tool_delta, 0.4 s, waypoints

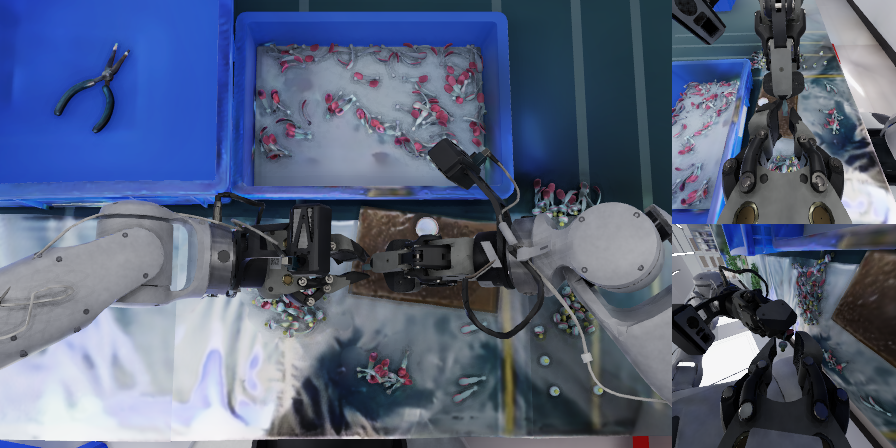R 53 758 75, -87 49 1, 49 87 0, 23. L 25 775 73, 93 36 -1, -1 0 -100, 8. Camera 898, 0 99 16, 100 0 0

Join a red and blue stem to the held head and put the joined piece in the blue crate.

R499500500500500500503 L497499499500499500492
